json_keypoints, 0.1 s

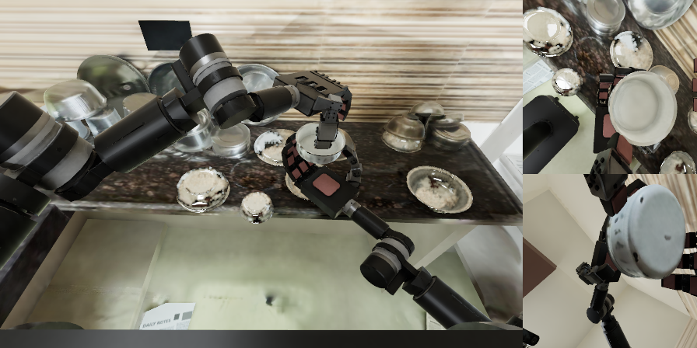R 626 -184 213, 88 -17 45, 4 96 27, 88, tips -42 84 163, 21 188 209, 9 211 183, -2 223 148. L 608 -140 268, -21 -80 -56, -90 -6 42, 117, tips -33 -91 164, 56 -218 211, 52 -244 186, 48 -261 153. Base. Camera 110 1 685, 66 1 -75, 0 -100 -1
{"right": {"points": [520.3, -163.9, 159.2, 623.4, -235.8, 198.3, 628.0, -131.9, 227.8], "thumb": [-41.9, 84.3, 163.1], "index": [20.8, 187.6, 208.5], "middle": [8.8, 211.5, 183.4], "ring": [-2.0, 222.5, 148.0]}, "left": {"points": [633.9, -44.3, 335.4, 546.4, -144.2, 297.0, 670.5, -136.2, 238.8], "thumb": [-33.0, -91.5, 164.1], "index": [56.4, -217.9, 211.4], "middle": [51.8, -244.4, 186.0], "ring": [48.4, -260.7, 152.5]}, "base": [0.0, 0.0, 0.000]}

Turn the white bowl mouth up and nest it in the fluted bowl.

{"right": {"points": [520.5, -163.6, 159.3, 623.6, -235.0, 198.7, 628.1, -132.2, 227.9], "thumb": [-42.3, 84.1, 163.0], "index": [21.2, 187.8, 208.7], "middle": [8.9, 211.5, 183.5], "ring": [-2.1, 222.4, 147.9]}, "left": {"points": [634.4, -44.2, 324.2, 546.9, -144.1, 285.7, 671.1, -136.0, 227.6], "thumb": [-33.3, -91.3, 164.2], "index": [57.2, -217.7, 211.1], "middle": [52.2, -244.3, 185.8], "ring": [48.3, -260.5, 152.4]}}
